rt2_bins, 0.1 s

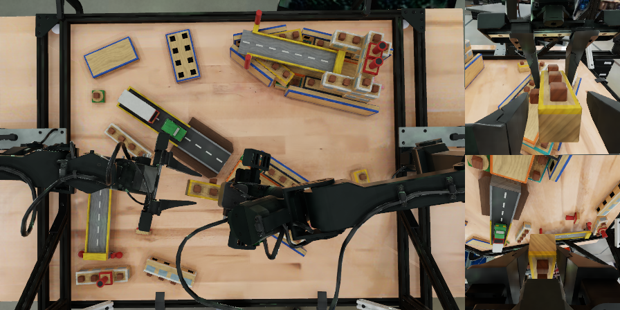R -69 12 190, 3 62 -78, -98 18 11, 31. L -53 76 219, -21 -94 -25, -98 18 12, 47. Camera -3 -2 851, 2 0 -100, -1 -100 0

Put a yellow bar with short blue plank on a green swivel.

0 128 128 128 128 128 128 255 139 132 128 136 125 134 0
